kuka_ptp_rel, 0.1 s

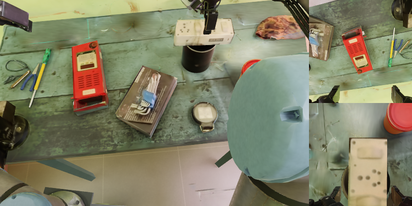R joints 97 -65 79 -103 -90 -90, 637 -94 205, 1 0 -100, -99 -12 -1, 88. L joints 71 -125 112 -103 -82 -15, 380 356 419, 46 -1 -89, 2 100 0, 88. Camera 62 -8 760, 43 8 -90, 11 -99 -4

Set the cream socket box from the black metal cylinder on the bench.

R: PTP_REL {A1 0.01, A2 0.18, A3 0.59, A4 -0.77, A5 0.00, A6 0.02}
